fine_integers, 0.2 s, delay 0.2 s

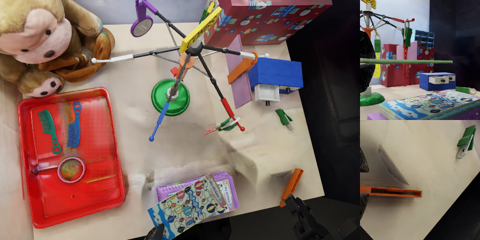R 106 -350 69, 50 -37 -79, -60 -80 -1, 27. L 140 125 164, 73 -69 -1, 0 0 -100, 6. Camera 325 142 731, 16 -19 -97, -15 -97 17
10575,-35041,6883,26466,-8879,9201,2681,14031,12502,16408,-7538,17456,-17349,558

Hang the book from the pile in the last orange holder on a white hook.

10445,-36605,6626,25749,-10129,8829,2800,14040,12541,16445,-7548,17419,-17350,0
